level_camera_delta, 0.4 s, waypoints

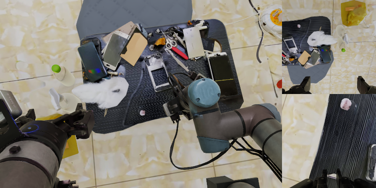R 203 901 84, 1 100 0, -41 1 91, 20. L -139 490 31, -7 88 47, -99 -1 -12, 88. Camera 915, 6 99 13, 100 -6 0

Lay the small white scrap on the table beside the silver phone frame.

R500498500500501500515
